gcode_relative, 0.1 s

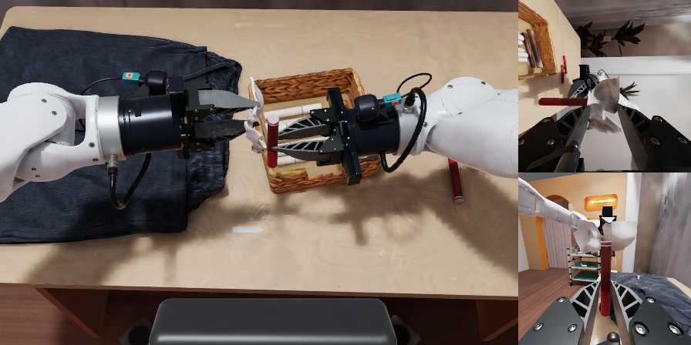R 404 -16 215, -13 99 0, 99 13 0, 13. L 397 20 281, 14 -99 -8, 1 -8 100, 38. Camera 8 3 851, 48 1 -88, 0 -100 -1

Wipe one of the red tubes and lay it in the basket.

T1 G91 G1 X3.2 Y-7.7 Z-2.4 A-2.4 B-0.8 C0.3 S0.0
T2 G91 G1 X-1.6 Y7.2 Z0.0 A-0.2 B-0.1 C-0.1 S0.0
